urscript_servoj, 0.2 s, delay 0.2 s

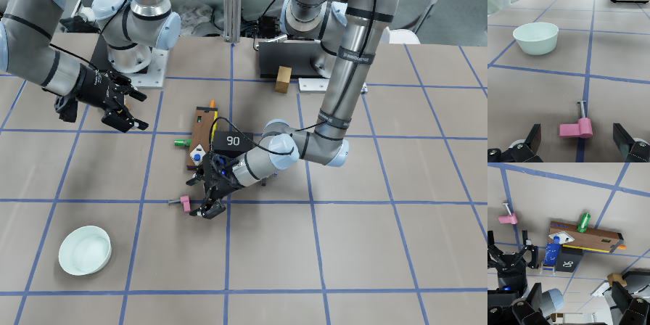R joints 71 -95 117 -89 -55 53, 409 -209 217, -13 66 -74, -98 -19 0, 87. L joints -105 -134 -107 -1 44 54, 559 -110 37, 14 -77 -62, -98 -18 0, 87. Camera 891 -2 803, -51 5 -86, 1 100 5
servoj([1.2421, -1.6548, 2.0364, -1.5508, -0.9655, 0.9221]) # right
rq_move(2) # right
servoj([-1.8276, -2.3363, -1.8606, -0.0241, 0.7705, 0.9431]) # left
rq_move(1) # left

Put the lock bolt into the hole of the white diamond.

rq_move(1) # right
servoj([-1.8287, -2.3596, -1.8630, 0.0143, 0.7756, 0.9273]) # left
rq_move(79) # left
